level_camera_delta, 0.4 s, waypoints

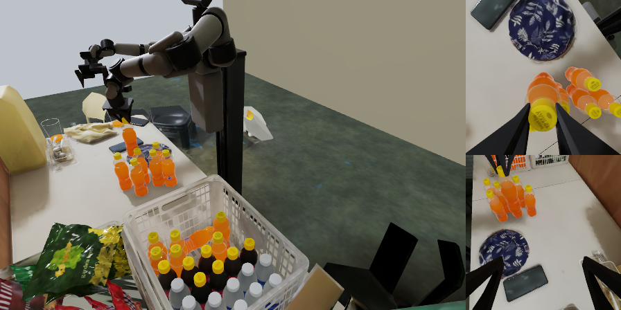R -646 419 1199, 27 56 -78, -94 0 -33, 89. L -437 488 966, 2 96 29, 100 0 -7, 27. Base. Camera 772, 0 56 83, 100 0 0

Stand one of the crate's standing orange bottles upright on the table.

R500500500500500500500 L501555499500500500473
